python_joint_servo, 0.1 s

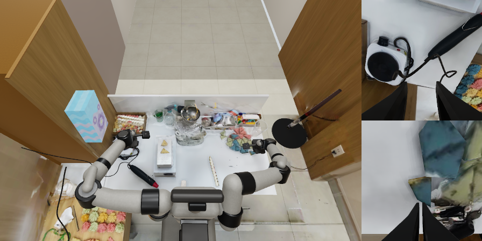R joints -48 61 -68 -62 -9 -10 -51, 402 -458 49, 0 0 -100, 100 4 0, 3. L joints -86 84 -85 -115 12 34 -67, 341 344 285, 0 0 -100, -97 -26 0, 33. Camera -111 47 1346, 50 2 -86, 1 -100 -1
right.servo_j([-0.833, 1.056, -1.186, -1.089, -0.151, -0.171, -0.892])
right.gripper.move(0.003)
left.servo_j([-1.504, 1.467, -1.485, -2.007, 0.205, 0.590, -1.172])
left.gripper.move(0.033)

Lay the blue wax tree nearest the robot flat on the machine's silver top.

right.servo_j([-0.822, 1.049, -1.182, -1.081, -0.155, -0.170, -0.878])
right.gripper.move(0.004)
left.gripper.move(0.034)
